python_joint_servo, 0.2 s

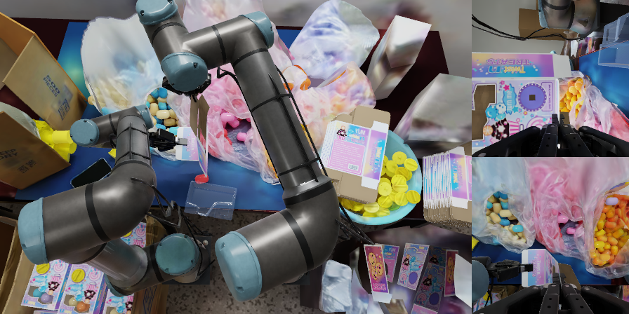R joints 114 -89 72 -70 -96 204, 391 117 431, -1 -12 -99, 0 -99 12, 2. L joints 110 -81 117 -60 -158 67, 349 171 225, -1 -99 -15, 0 15 -99, 2. Camera -103 0 1209, 38 0 -93, 0 -100 0
right.servo_j([1.985, -1.545, 1.257, -1.228, -1.673, 3.560])
right.gripper.move(0.002)
left.servo_j([1.913, -1.421, 2.049, -1.048, -2.762, 1.177])
left.gripper.move(0.002)

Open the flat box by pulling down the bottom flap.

right.servo_j([2.005, -1.529, 1.242, -1.217, -1.696, 3.582])
right.gripper.move(0.001)
left.servo_j([1.908, -1.436, 2.069, -1.093, -2.771, 1.136])
left.gripper.move(0.000)
